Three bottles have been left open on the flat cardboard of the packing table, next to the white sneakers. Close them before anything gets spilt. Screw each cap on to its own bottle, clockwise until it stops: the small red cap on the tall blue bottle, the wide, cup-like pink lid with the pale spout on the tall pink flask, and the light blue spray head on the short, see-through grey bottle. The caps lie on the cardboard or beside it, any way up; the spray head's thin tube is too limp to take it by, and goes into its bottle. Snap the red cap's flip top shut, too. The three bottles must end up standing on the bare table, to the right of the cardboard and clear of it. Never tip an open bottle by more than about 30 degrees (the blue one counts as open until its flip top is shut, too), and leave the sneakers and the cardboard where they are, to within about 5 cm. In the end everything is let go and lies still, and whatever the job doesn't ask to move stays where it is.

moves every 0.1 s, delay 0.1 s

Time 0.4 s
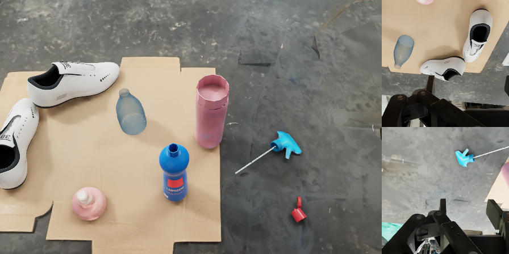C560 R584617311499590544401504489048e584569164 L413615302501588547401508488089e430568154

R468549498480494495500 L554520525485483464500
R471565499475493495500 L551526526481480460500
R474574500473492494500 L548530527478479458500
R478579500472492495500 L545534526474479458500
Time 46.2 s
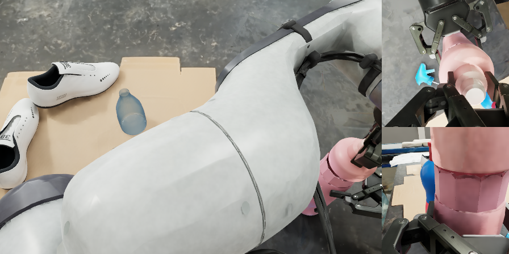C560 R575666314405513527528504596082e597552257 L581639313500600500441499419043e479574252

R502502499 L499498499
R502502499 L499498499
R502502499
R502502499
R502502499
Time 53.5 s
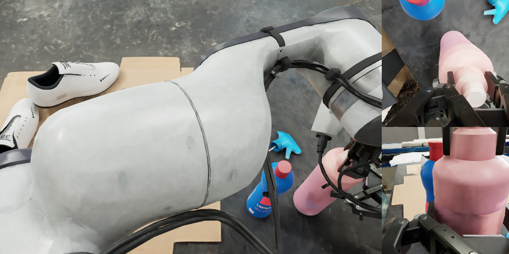C560 R575666314405513527528504596082e597552257 L578649314501600501550499587043e470572259

R501502500 L502507499498519501490
R501502500 L502507499498509501490
R501502500 L502507498498505501490
R501502500 L502507498498503501490
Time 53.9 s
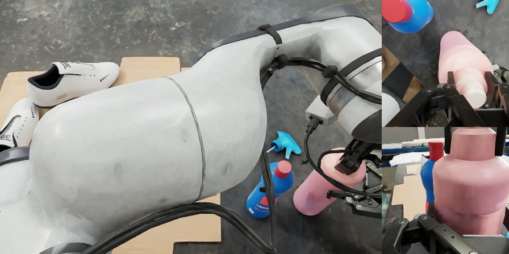C560 R575666314405513527528504596082e597552257 L578649314501600500566499575043e469573260

R501502500 L502507498
R501502500 L502507498
R501502500 L502507498
R501502500 L502507498
R501502500 L502507498
R501502500 L502507498
R501502500 L502507498
R501502500 L502507498
R501502500 L502507498498501501532
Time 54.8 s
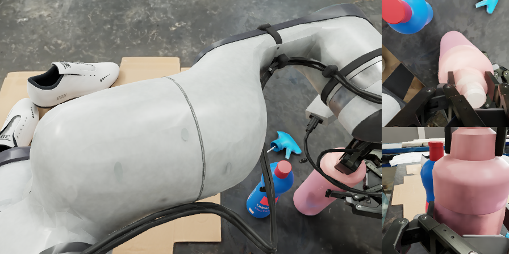C560 R575666314405513527528504596082e597552257 L578649314501600500566499575043e469573261

R501502500 L502507498498501501532
R501502500 L502507498498501501532
R501502500 L503505499499500500525
R500501499500500499514 L504495500500499499512
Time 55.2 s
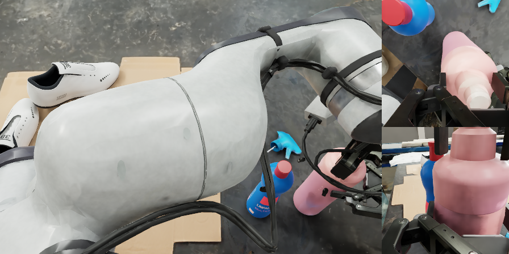C560 R575666314405513527528504596082e597552257 L577651313500600499568501573067e470573261

R499500498500500499507 L504485501
R499500498500500499507 L503472501
R498498498 L503460502
R495491497 L500451505501497499500
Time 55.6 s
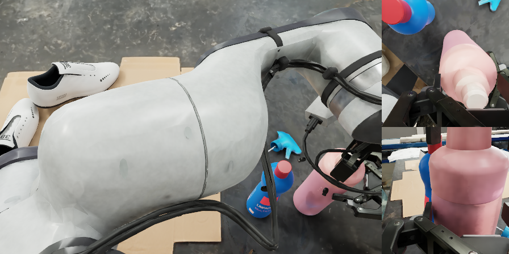C560 R577669314405517528529504596088e597552258 L578650313500600498569501573074e470574261

R494487496502499503500 L499447508501496499500
R497484495502499503500 L493463517501491499474
R501483493502499503500 L489479524500486499474
R510481491502499503500 L484503533500475499475
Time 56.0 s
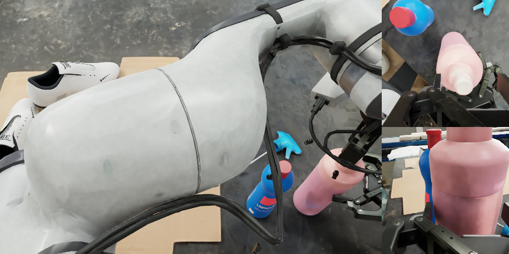C560 R577670313406518528529505595088e598552258 L576640318500600499566501575058e470574261

R519479490503499503500 L481520539500466499490
R533476487503499504500 L482534542499459498500
R544472485503498505500 L485542542499456497500
R545472485503498505500 L487547539499454496500
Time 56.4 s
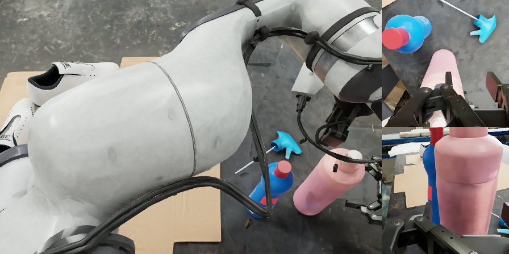C560 R585669310406519528530505595088e600553257 L569648330497600501542501591048e470577264

R541474487503498505500 L488549536499454495500
R525478491503498505500 L489550533500453495500
R511481495502497505500 L489549530500453495500
R499482497503497505500 L492551527500453495500
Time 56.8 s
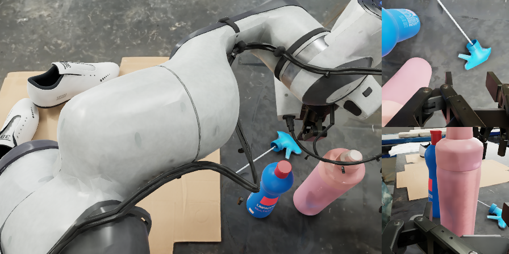C560 R600667306407520530531505595088e604554257 L563669343497600500495499600048e471584270

R493482498503496505500 L494552524500453495500
R491481498503497506500 L498550518500458496500
R491481499503497505500 L502547514501463496500
R492481499503497505500 L506536509501473496500
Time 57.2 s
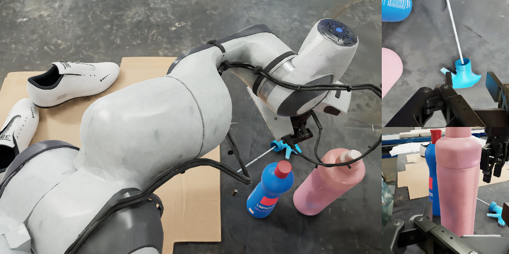C560 R600667306406519529531505595088e605555258 L559687349498600500460499592048e472591273

R492481499503497505500 L508525506501481496500
R493484499503498504500 L509508505501488496500
R495488500502498502500 L508495506501491496500
R497493500 L508486507501492496500
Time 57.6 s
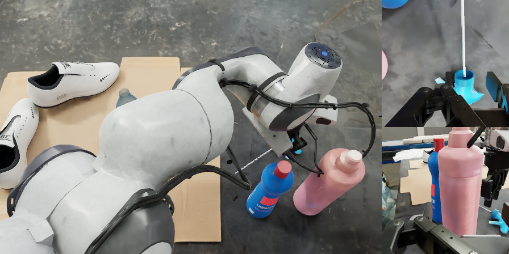C560 R599664306405515528529505596088e605555258 L559700349498600499448499585048e473596275

R498495500 L508483507502493496500
R498496500 L508484506501493496500
R498497500 L507485505501493496500
R498498500 L505486504501494497500
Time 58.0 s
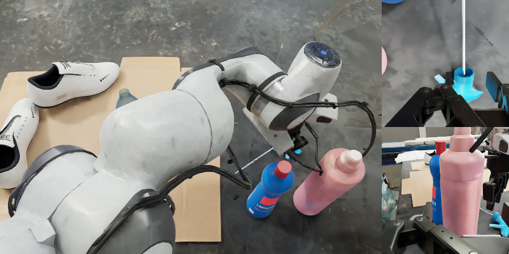C560 R599662306405514527528504596088e605555258 L560699350499600500446500584048e474597275

R498499500 L502489502501496499500
R498500500 L500492500
R498501500 L499496499
R498502499 L498499498
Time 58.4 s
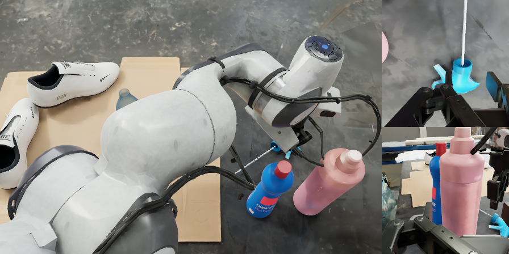C560 R599662306405514526527503596088e605554257 L561696351501600501442500582048e474596274

R499502499 L497501498
L497502498
L497502497
L497502497
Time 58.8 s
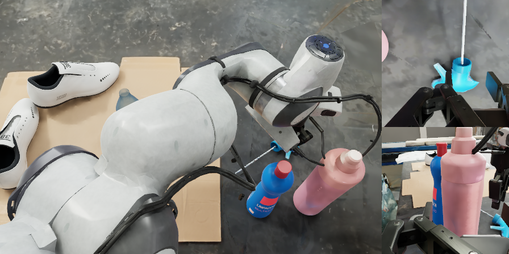C560 R598662306405514526527504596088e605554257 L561696351501600501442500581048e474596273

L498501498
L498500499
hold
hold
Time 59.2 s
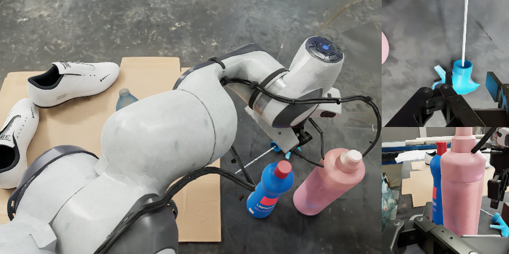C560 R598662306405515527527504596088e605554257 L561696351501600501442500581048e474596274

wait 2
L499506500
L499514501
L500529501
L502542503
L505547505
L508549506
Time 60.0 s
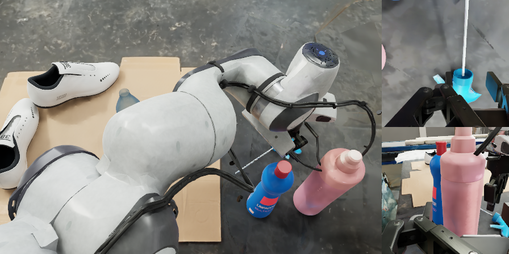C560 R598662306405515527527504596088e604554257 L559701349499600499442500581048e474597274

L510537507502501497500
L511525508502501498500
L511513509503501498500
L511506510503501498500
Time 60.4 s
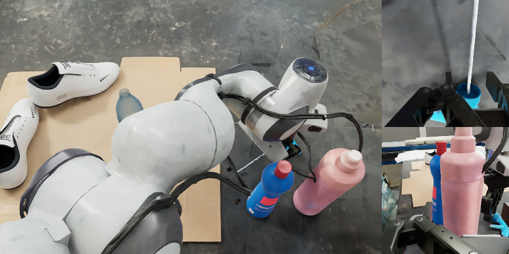C560 R598662306405515527527504596088e604554257 L558711349499600498442501581048e475601275

L511505510503501498500
L511506509503501498500
L511507508503502498500
L510507508503502499500
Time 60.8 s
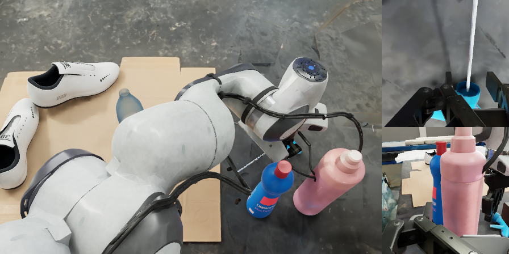C560 R598662306405515527527504596088e604554257 L559711349500600499442501581048e475602275

L507507506502501499460
L504505506502501500460
L501502505501501500460
L499499503501501500468
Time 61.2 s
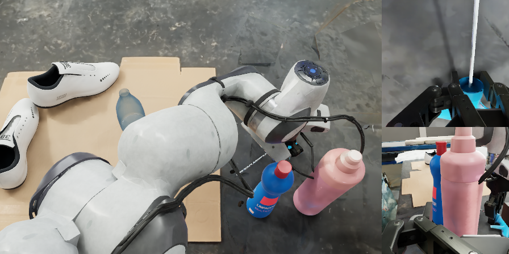C560 R598662306405515527527504596088e604554257 L561713350501600500442501581032e477605275

L498500502501501501468
L497499500500501501468
R499489504499500500464 L498494500
R497479506498500500464 L498488499
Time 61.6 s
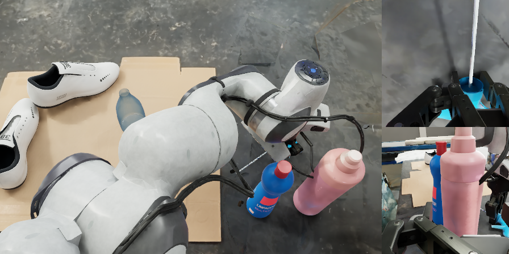C560 R598662306405515527528505596087e604553256 L561713351501600501443500582032e477605275

R496462512491498498465 L498476499
R493449517484496497481 L497466497
R493439524475493494500 L494446493501501499490
R494435529469491492500 L491430488503502497490
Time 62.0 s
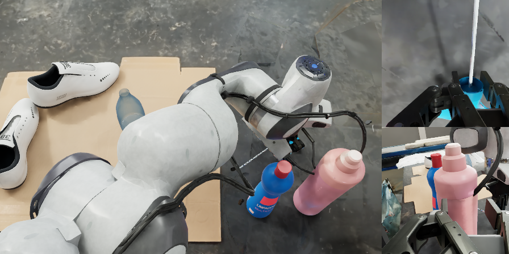C560 R598653310405517525527516595052e601550250 L562709353503600503443499582032e476603275

R496441540465490489500 L485417480507505493490
R497451548463489488500 L479412473511507489490
R489476555461489488500 L470414466515509486490
R480498558460488488500 L462420460518510485490
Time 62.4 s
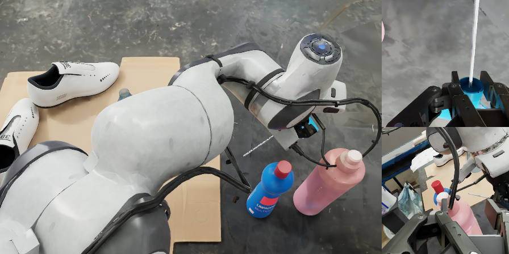C560 R596632322405531512525546585052e595546240 L566687355514598513446496584032e471588271

R465518551458488488500 L457426457521511485490
R455531545457488488500 L455432456523511485490
R452530536461488489500 L458441458522509487490
R454523530465489490500 L461448461521508488490
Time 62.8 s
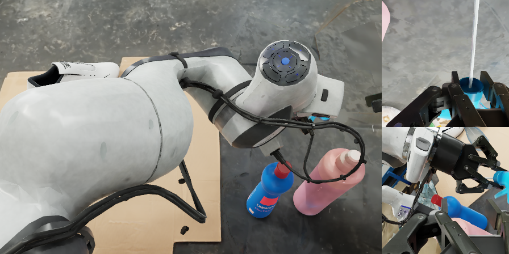C560 R584632337410542492528573563052e592549251 L562663350535588533455485588032e458565260

R466512524476491493500 L466459467515505492490
R478503520484493495500 L470467474510502495490
R491501512491495497500 L475479481505500498490
R498502506495496499500 L479488486
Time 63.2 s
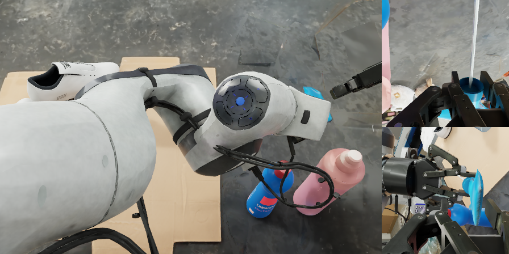C560 R572634344413545477531583546052e589552261 L557650344546577544459474588032e452556249

R500504502496496500500 L482494490
R500506500497495501500 L483498491
R500506500497495501500 L484498492
R500507500497495501500 L484498492
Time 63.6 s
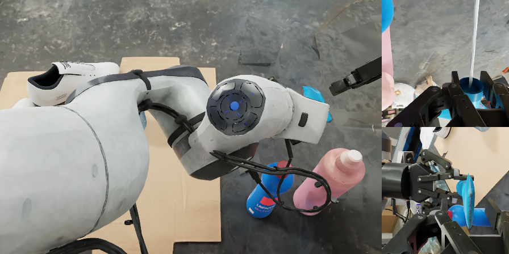C560 R572633345414545477532584544052e589553262 L556649343547576545460473588032e450554247

R501507501498496500500 L485498492
R502507501498497500500 L489498493
R502505501 L494499494
R501502500 L499500496
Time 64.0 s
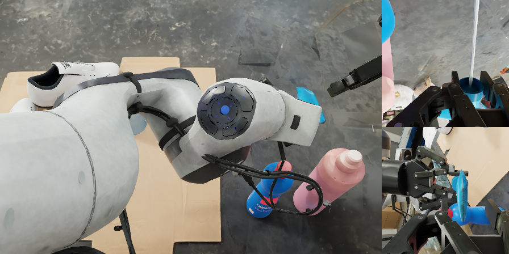C560 R571635346414544473530585543052e588555265 L552648342546576546459473587032e449553245

L502501498
R501498498 L503502500
R500497497 L502501502
R500498497 L502501503
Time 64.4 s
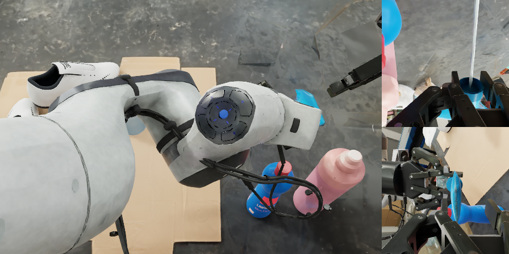C560 R572635346415544472530586542052e588556267 L552648340546576546458473587032e448552244

R499498497 L502501503
R499498498 L502501502
R498498498 L503501502
R498498498 L503501502
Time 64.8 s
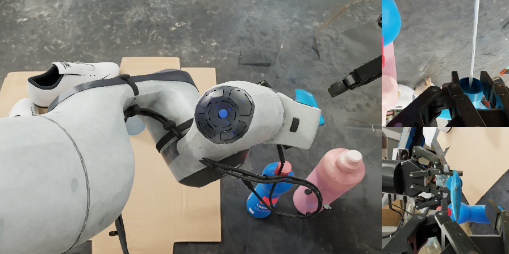C560 R572635346415544472529585543052e589555267 L552648340546576546458473587032e448552244

R498499498 L502501502
R498500497 L502501502
R498501498 L502501502
R498501498 L502501502
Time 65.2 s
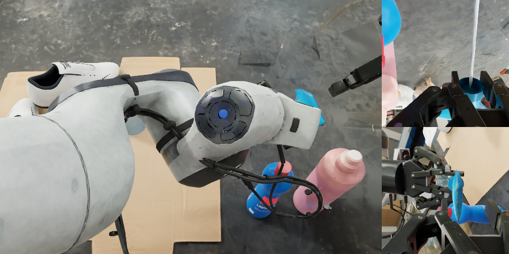C560 R572635346415544472529585543052e589555266 L552648340546576546458473587032e448552244

R499501500 L502502502
L502502502
L502502501
R500501502 L501502501
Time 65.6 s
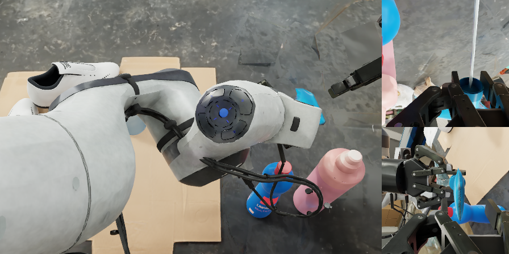C560 R572635345414543472529585543052e589555266 L552648341546576546458473587032e448552244

R500501502
R500501502
hold
hold
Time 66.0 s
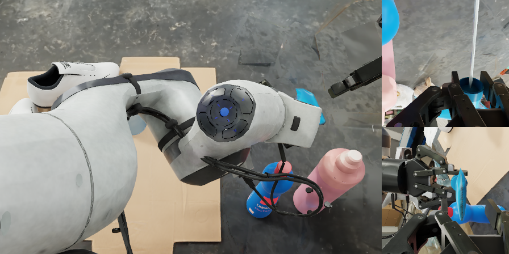C560 R572635345414543472529585543052e589555266 L552648341546576545458474587032e449552245

hold
hold
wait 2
R494501500502499499500
R488502499504499499500
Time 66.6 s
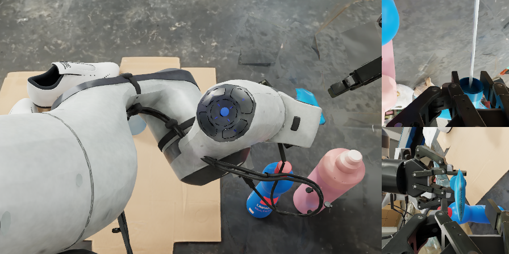C560 R572635345415544472530585543052e588555266 L552648341546576545458474587032e449552245

R478506495505498499500
R470510491505498499500
R467513488504499499500
R467515486
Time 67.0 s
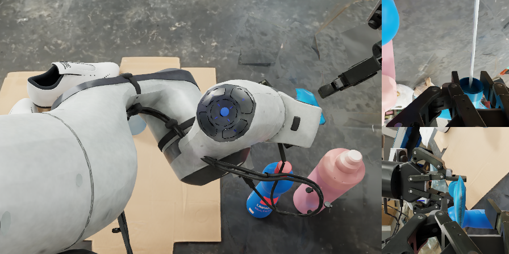C560 R566637345416547473530583547052e587554264 L552648341546576545458474587032e449552245

R475511487
R483507490
R492502494
R497499498
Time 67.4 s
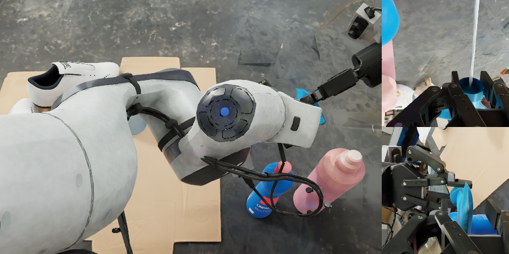C560 R558642342417548472531582549052e585552261 L552648341546576545458473587032e449552245

R499498500
R499498501
R499498501500501502460
R499497501500501502460
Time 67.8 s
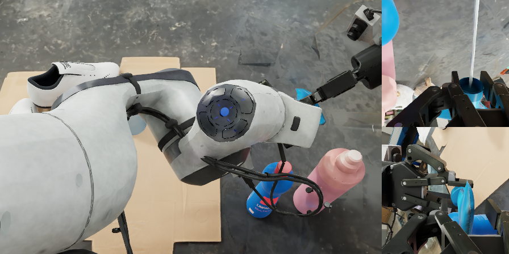C560 R558642342417548472531582549052e585551260 L552648341546576545458473587032e449552245

R499498501500501502460
R499498501500501502465
R499498501500501502481
R499498501500501502482
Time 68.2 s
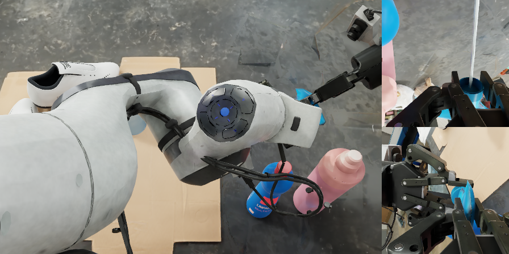C560 R558642341417548472531582549018e585551260 L552648341546576545458473587032e449552245

R499497501500501502482 L500499500500500500523
R499497501 L500498500500500500523
R499497501 L500499500500499500523
R499498501 L500499499499499500517
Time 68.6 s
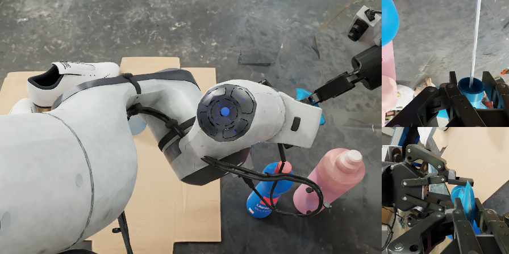C560 R558641342416547473530582549018e585551260 L552648341546576545459473587044e449552245

L497495496499499500505
R498499500 L495490492
R498499500 L488479486
L482470480
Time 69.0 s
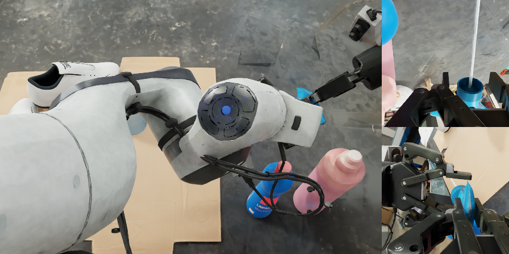C560 R558641342416547474530582549018e585551260 L552646341546577545458473587055e447551242

L467466480499498498500
L453467483498496498500
L435480496495487493533
R502500500 L423492507492478489533
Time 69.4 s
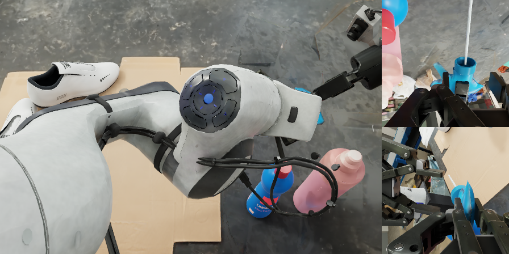C560 R557641342416546473530582549018e585551260 L546635337549575544455479587055e444547233

R502500500 L420504515487469482533
R502500500 L425511519484464477521
R502500500 L445510516488471482508
L451512516488471480500
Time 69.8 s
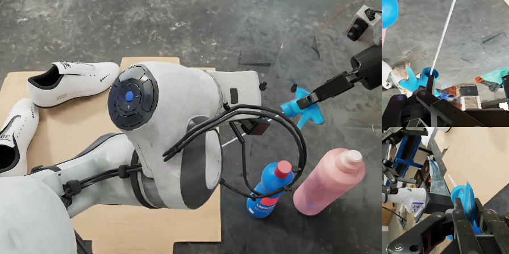C560 R557641342416546473530582549018e585551260 L528636341549573547432499573089e442545225

L465509511491477485500
L458512513488472480500
L450516516484466474500
L442519519481461469500
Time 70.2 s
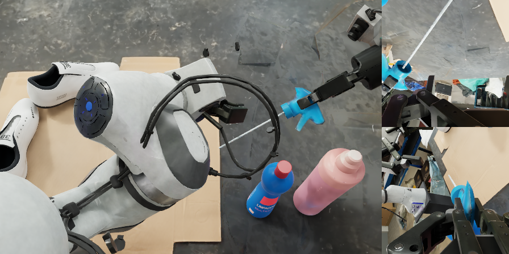C560 R557641342415546473530582549018e585551260 L515640344551569551416527548088e440545225

L440522520479459466500
L441524519477460464500
L442525519476461462500
L440529517475461461500
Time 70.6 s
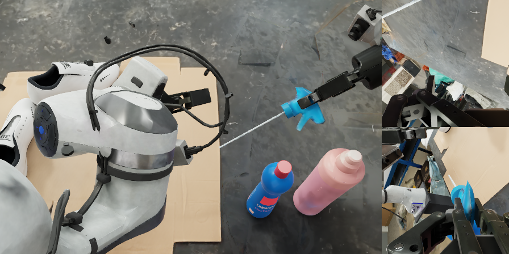C560 R558641342415546474530582549018e585551260 L501645348553563556420559509088e439545226

L440534513473460460500
L441538509471461459500
L443540507470462458500
L444542506469463457500
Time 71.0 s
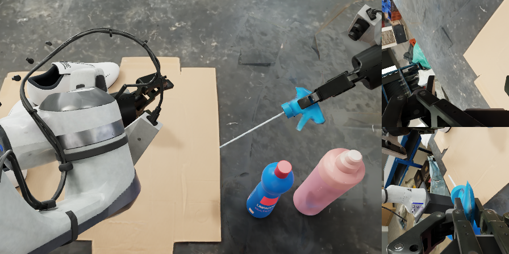C560 R558641342415546473530582549018e585551260 L486651352556555562455583467088e436545229

L444543505469464456500
L445545504469464455500
L446546503468465454500
L447547503468466453500
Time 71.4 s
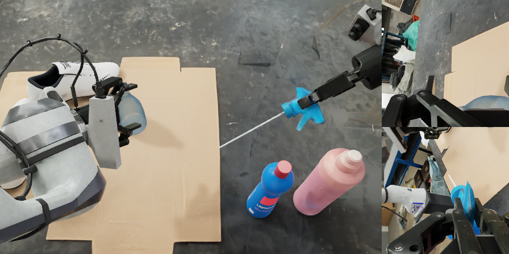C560 R558641342415546473530582549018e585551260 L472659354559548566510576436088e432546234

L448548503467468452500
L449550503467469452500
L453554505470473457500
L457557506473477462500
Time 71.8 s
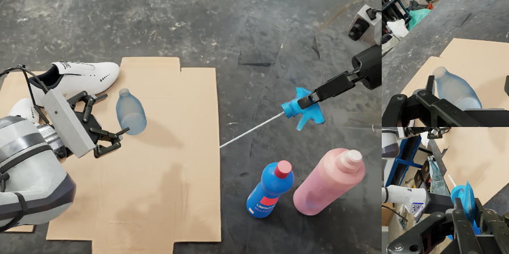C560 R558641342415546473530582549018e585551260 L457670355560538570564530429088e427550244

L471553511480483473500
L484547517486489483500
L492535516491493491500
L495525512494495495500
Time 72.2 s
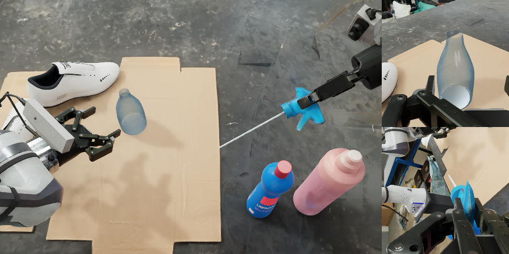C560 R558641342416546473530582549018e585551260 L452680358561535571575504434088e422554254

L494518506495495497500
L494515501496495498500
L494513499496496499500
L494514499496496499500
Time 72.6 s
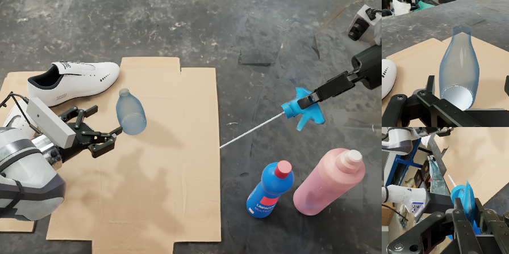C560 R558641342416547473530582549018e585551260 L452681360561534571575502434088e422556257

L494513499497496500500
L495512499497497500500
L496508499
L497504500
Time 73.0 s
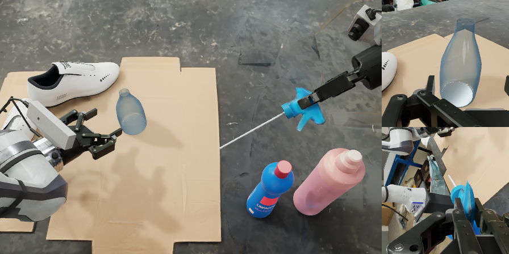C560 R558641342416547473530582549018e585551260 L451684359559535572577499437088e422557258

L498500501
L499498502
L500498501
hold
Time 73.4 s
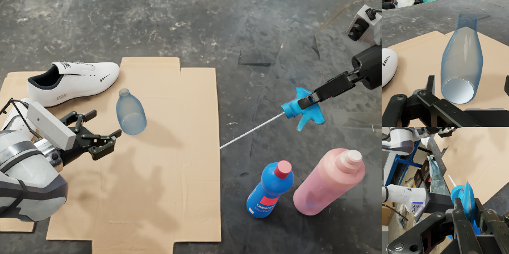C560 R558641342416547473530582549018e585551260 L450685360559536572578499437088e421558259

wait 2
L505501506
L510503511
L519508523
L528515532
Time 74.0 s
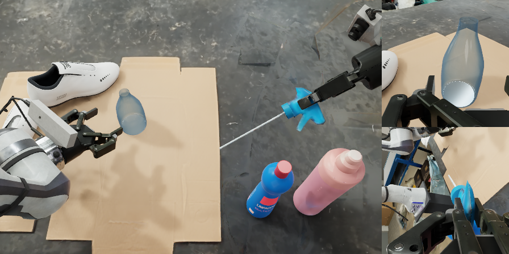C560 R558641342416547473530582549018e585551260 L451684361559536573578499437088e422558260

L532522538
L535526539
L528525532
L521521525
